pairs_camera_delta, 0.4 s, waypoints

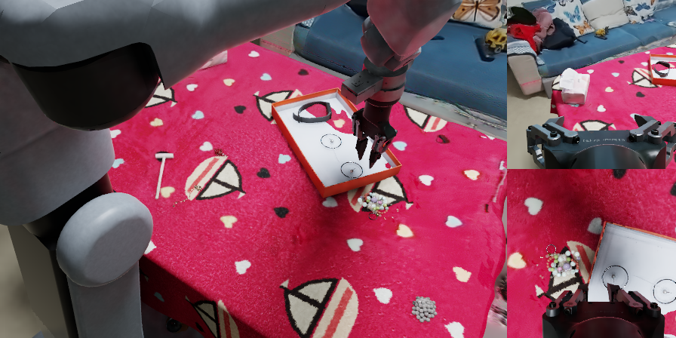R 236 -17 988, 2 67 74, -58 -60 55, 28. L -351 -307 1025, 67 5 74, 55 63 -54, 102. Camera 780, 0 -68 -73

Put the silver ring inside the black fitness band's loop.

R: position x=+11 y=+82 z=-54 rotation rx=-1.4 ry=-2.6 rz=-1.1 grip=+1
